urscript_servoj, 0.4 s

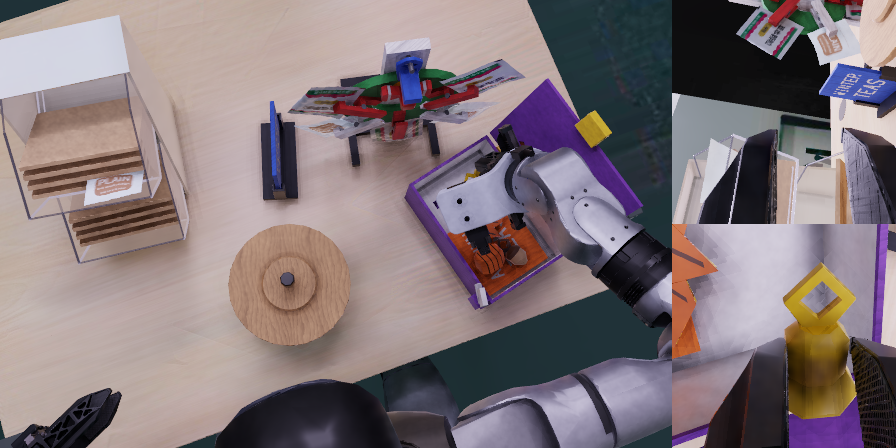R joints -6 -87 12 -19 -2 13 51, 254 -268 96, 37 8 -92, 92 11 38, 18. L joints 25 80 6 8 70 -69 69, 152 192 167, 42 -91 -1, -17 -7 -98, 19. Camera 93 -26 968, 19 -7 -98, -34 -94 0
servoj([-0.1040, -1.5167, 0.2086, -0.3279, -0.0284, 0.2268, 0.8852]) # right
rq_move(200) # right
servoj([0.4438, 1.4033, 0.1096, 0.1375, 1.2159, -1.2083, 1.2053]) # left
rq_move(195) # left

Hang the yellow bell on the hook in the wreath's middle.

servoj([0.2534, -1.4335, -0.1155, -0.4042, 0.1622, 0.2513, 0.6312]) # right
rq_move(245) # right
rq_move(193) # left
